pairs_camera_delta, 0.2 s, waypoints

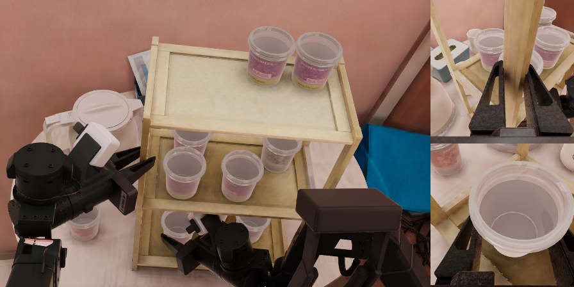R -70 168 1032, -68 -32 65, 72 -45 53, 56. L -104 23 798, 68 -38 63, 70 60 -39, 20. Camera 954, 13 -65 -75

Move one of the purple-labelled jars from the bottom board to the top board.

R: position x=+10 y=+31 z=-25 rotation rx=+1.4 ry=-5.6 rz=-6.2 grip=-7 | L: position x=-1 y=+0 z=+0 rotation rx=-0.6 ry=-0.2 rz=-0.4 grip=-8
